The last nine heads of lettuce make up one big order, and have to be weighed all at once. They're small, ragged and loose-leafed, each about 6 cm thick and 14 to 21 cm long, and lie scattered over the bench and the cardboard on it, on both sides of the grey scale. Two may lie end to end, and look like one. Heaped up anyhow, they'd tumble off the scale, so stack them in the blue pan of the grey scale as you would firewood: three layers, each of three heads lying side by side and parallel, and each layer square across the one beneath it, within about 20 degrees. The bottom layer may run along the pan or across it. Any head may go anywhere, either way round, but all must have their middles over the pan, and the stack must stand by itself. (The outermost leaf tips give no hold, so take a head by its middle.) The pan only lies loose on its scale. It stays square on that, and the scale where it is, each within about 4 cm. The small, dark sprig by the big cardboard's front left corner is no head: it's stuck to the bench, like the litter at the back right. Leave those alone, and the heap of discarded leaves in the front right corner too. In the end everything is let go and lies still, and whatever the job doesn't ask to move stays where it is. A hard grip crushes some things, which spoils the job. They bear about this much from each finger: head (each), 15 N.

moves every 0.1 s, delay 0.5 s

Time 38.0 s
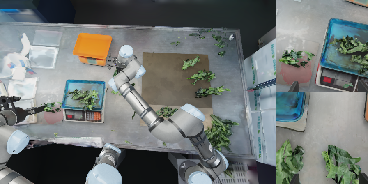C575 R454749354466594498497501600087 L349691277494593537599500516088

R642510526496495502500
R610508518497496502500
R642509515497495504500
R609507509497497503500
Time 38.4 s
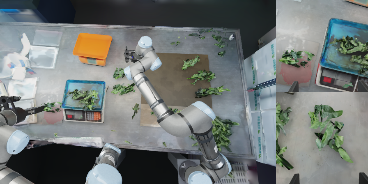C575 R485752367467594494493504600087 L349691277494593537599500516088

R639507504497496505500
R607505501498497504500
R634506495498497506500
R603504494499498505500
